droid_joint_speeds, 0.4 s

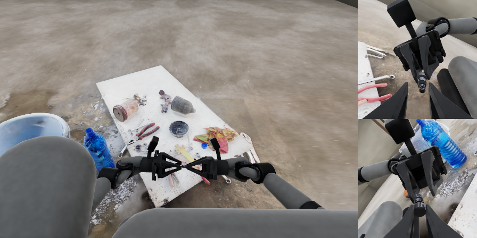R joints 6 31 -24 -93 38 24 -69, 396 15 186, 0 100 1, 67 0 -75, 13. L joints 7 36 -19 -87 32 -5 -80, 401 56 186, -2 -100 -1, -92 1 40, 25. Torso joints 51. Base. Camera 64 58 767, 71 0 -71, 1 -100 1

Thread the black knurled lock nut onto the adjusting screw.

[0.00, 0.01, 0.00, -0.01, -0.01, -0.01, 0.01, 1.00, 0.08, 0.43, 0.06, -0.37, 0.25, 0.32, 0.41, 0.49, 0.000, 0.000, 0.000, 0.000]
